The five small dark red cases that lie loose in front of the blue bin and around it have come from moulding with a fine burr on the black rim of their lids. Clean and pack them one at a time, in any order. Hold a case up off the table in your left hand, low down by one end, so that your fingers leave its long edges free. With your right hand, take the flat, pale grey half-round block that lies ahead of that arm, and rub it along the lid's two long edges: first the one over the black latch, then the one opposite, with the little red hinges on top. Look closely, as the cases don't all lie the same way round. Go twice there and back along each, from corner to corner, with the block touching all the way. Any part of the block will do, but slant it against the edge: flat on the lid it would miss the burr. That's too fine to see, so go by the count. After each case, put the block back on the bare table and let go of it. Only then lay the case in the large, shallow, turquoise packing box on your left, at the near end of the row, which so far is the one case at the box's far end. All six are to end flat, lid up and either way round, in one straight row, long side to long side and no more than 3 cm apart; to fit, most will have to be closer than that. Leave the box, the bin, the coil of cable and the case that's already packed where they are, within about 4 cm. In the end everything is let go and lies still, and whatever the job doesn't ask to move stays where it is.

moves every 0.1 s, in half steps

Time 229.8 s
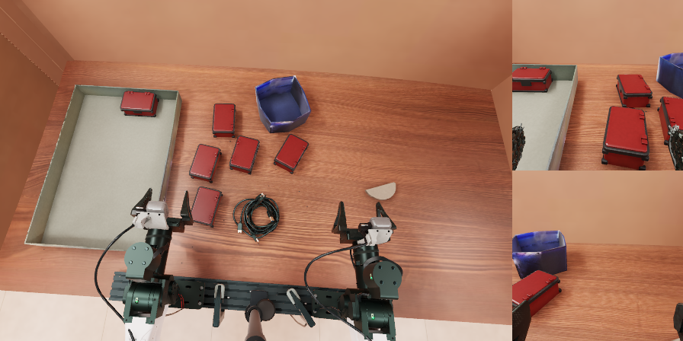C571 R568678291502505600600499498091 L448678299505511599600499495092

R502502502498502502500 L502502498496500500500
R506504503494504505500 L505504493492502501500
R515510507487508509500 L511504487486504503500
R521508510481514516500 L516492480482504504500
R529500513478520522491 L522484474478504504500
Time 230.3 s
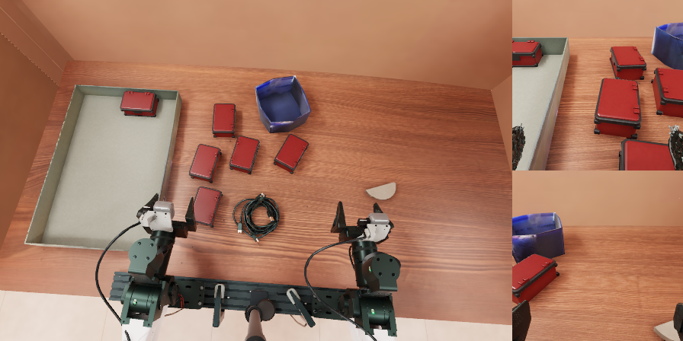C571 R569684292504518598600502496089 L451685296509526596600500490092

R537488515478526526491 L522486472474504504500
R542488516477528530491 L517504470468502505500
R542490518477530530495 L515512471466500507500
R540490521477530530493 L518516472464500505500
R540488521477530530495 L518520474464498505500
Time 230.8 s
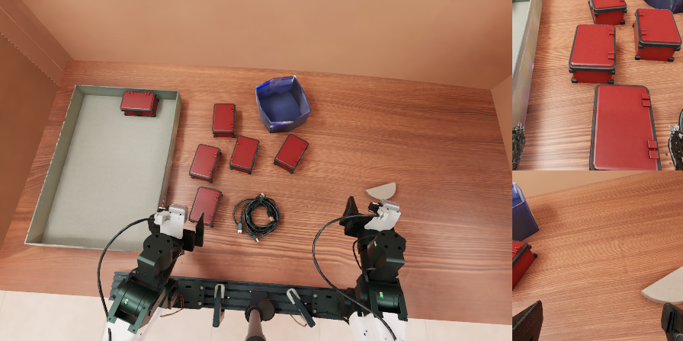C571 R575689294514544589596516477075 L458693288514555582598502482092

R542488522479530530495 L518526474464498505500
R540486525481530530500 L520534474464498503500
R537488527478530528500 L518530478470498503500
R535490527478528528500 L519528482474498500500
R537488529478528528500 L515514491482496500500
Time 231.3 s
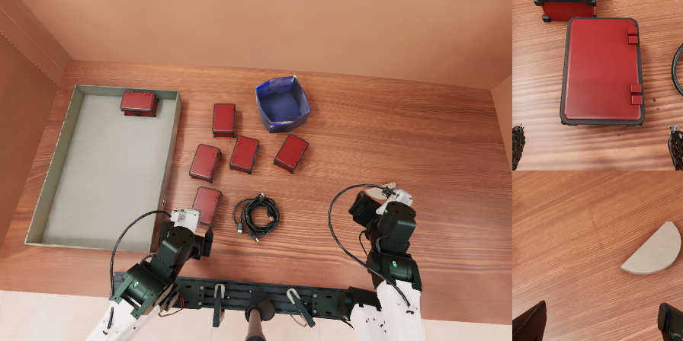C571 R583694297519568571586523455071 L462705282513576564597502478092

R537492527478528528500 L512506497488496499500
R535488531480528528500 L508492503
R533490533480526528500 L505484508
R533492535480526528500 L505480510506498495500
R531494535480526528500 L505478510506500495500
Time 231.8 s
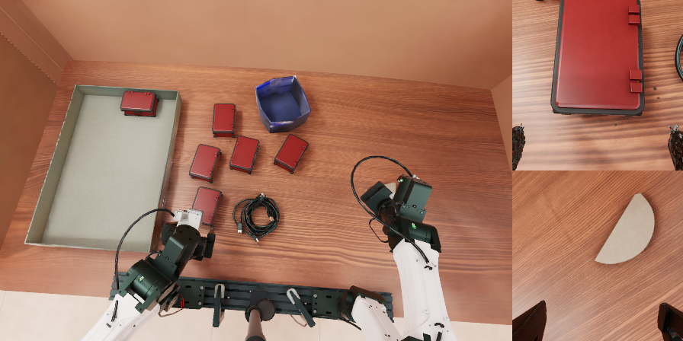C571 R590698299517586548572523434071 L462707280511580560598502479092

R531496535478526528500 L507478509506500495500
R531496535478526528500 L507480509506500495500
R533498537478528526500 L507482507
R533498537480528526500 L505488506
R533502537478528526500 L502492504
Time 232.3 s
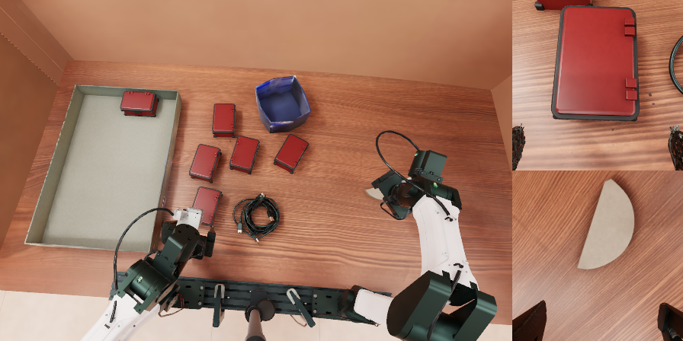C571 R596702302506597523555516418071 L463705281512578561598501479092

R533502537478528526500 L502496502
R534504539478526526500
R533506537478526526500
R533510537478526524500
R531514535480526522500
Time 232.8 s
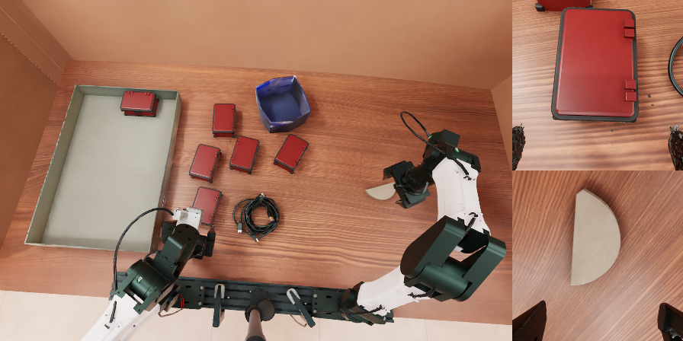C571 R603705306490600500539504408071 L463705281513578561598500479092

R523510530489520515500
R516510525495516510500
R512508521497512508500
R512510519497510506500
R512514517497510506500
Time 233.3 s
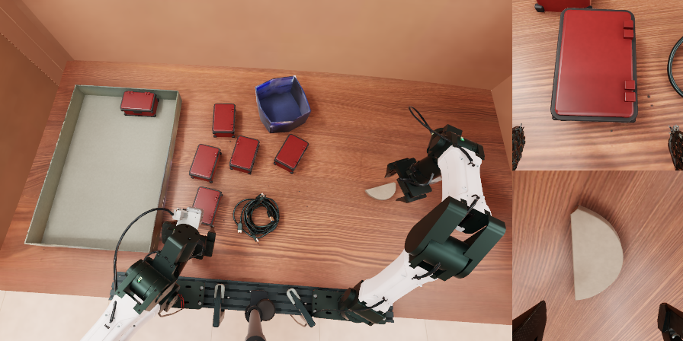C571 R605709308483598494532499405071 L463705281513578561598500479092

R509508515498508504500
R507508513500506504500
R507510513502506502500
R507510513502506502500
R505508512
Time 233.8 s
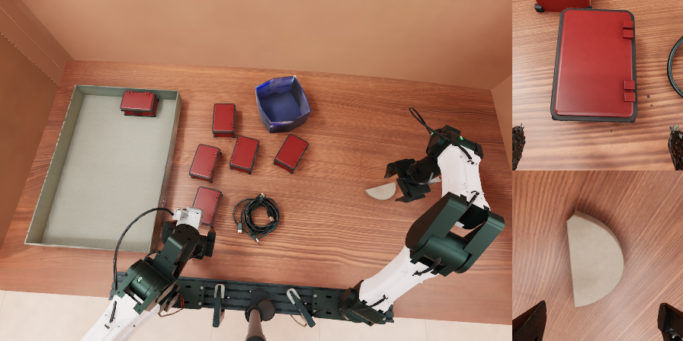C571 R605711308482598492530498405071 L463705281513578561598500479092

R505506512
R505502512
R505502512
R505502512
R507502511
R505500510
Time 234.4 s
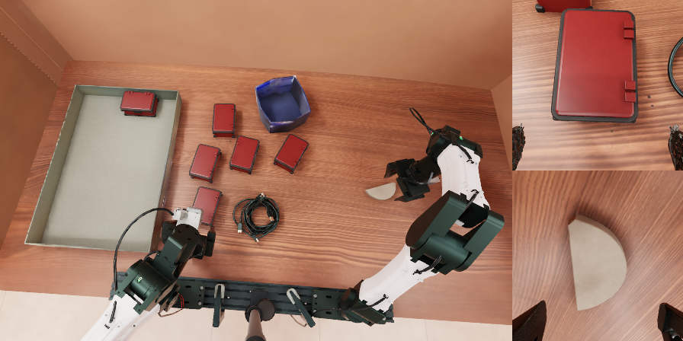C571 R606712309481598492529498404071 L463705281513578561598500479092

R503498506
hold
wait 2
R500504500 L500508502
R498510498 L501514506
R493524495500498500500 L499536510
